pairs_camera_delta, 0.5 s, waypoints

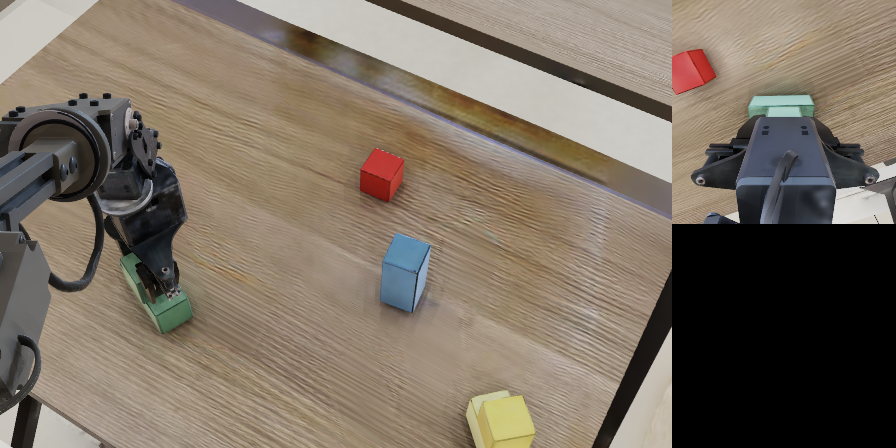R -143 34 632, 0 58 81, 57 67 -48, 29. Camera 585, 0 -58 -81

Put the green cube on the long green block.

rotation rx=+0.1 ry=+0.0 rz=+0.0 grip=+22
